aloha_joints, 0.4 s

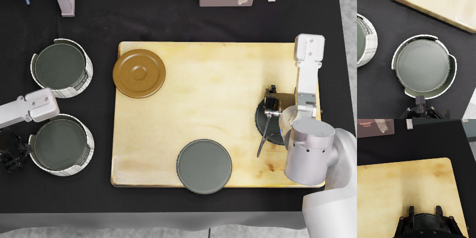R joints -3 47 -4 -104 66 48 -27, 471 -383 37, 65 -5 -76, -7 -100 0, 39. L joints -96 43 124 -112 -87 46 8, 340 107 44, 11 -24 -97, -90 -43 0, 0. Camera 157 -201 873, 29 3 -96, 3 -100 -2
[-1.676, 0.744, 2.156, -1.950, -1.527, 0.798, 0.138, 0.00, -0.056, 0.822, -0.074, -1.808, 1.157, 0.833, -0.479, 0.56]

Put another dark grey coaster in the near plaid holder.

[-1.676, 0.744, 2.156, -1.950, -1.527, 0.799, 0.138, 0.00, -0.298, 0.843, 0.052, -1.960, 1.176, 0.788, -0.499, 0.58]
